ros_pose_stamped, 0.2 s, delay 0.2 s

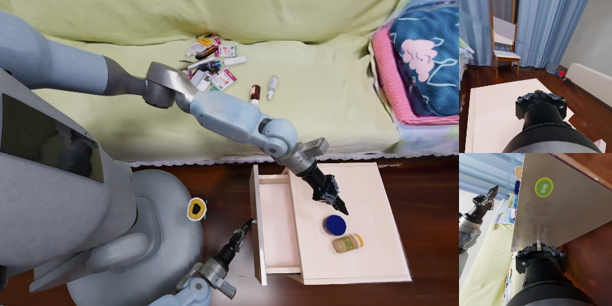R 375 -149 265, 84 47 -27, -12 -32 -94, 13. L 611 -241 467, 40 -82 -41, -82 -52 25, 0. Camera 276 -199 1082, 14 38 -91, 93 -37 -1
right_pose: {position: {x: 0.3750, y: -0.1495, z: 0.2646}, orientation: {x: -0.728, y: 0.325, z: -0.360, w: 0.485}}
right_gripper: {position: 0.0131}
left_pose: {position: {x: 0.6112, y: -0.2407, z: 0.4670}, orientation: {x: 0.766, y: -0.343, z: 0.417, w: 0.348}}
left_gripper: {position: 0.0000}

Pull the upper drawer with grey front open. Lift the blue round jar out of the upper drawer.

right_pose: {position: {x: 0.3588, y: -0.1433, z: 0.2646}, orientation: {x: -0.728, y: 0.324, z: -0.360, w: 0.485}}
right_gripper: {position: 0.0000}
left_pose: {position: {x: 0.6007, y: -0.2320, z: 0.4729}, orientation: {x: 0.760, y: -0.385, z: 0.411, w: 0.324}}
left_gripper: {position: 0.0489}
